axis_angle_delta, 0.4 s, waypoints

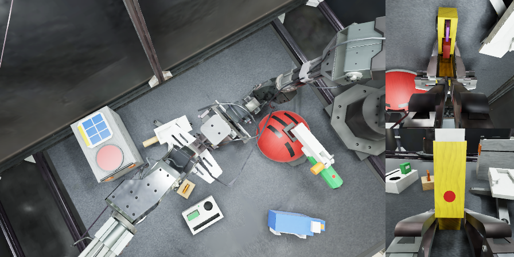R 178 -23 21, -18 97 -15, 98 18 0, 29. L 180 -10 120, 13 -47 -87, 97 23 2, 0. Camera 131 52 753, 15 -8 -99, -51 -86 0

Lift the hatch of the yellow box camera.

right position: 0.0 0.0 0.0; gripper: 0.0
left position: 0.3 -2.1 0.5; rotation: 0.92 0.33 -0.21 6.0
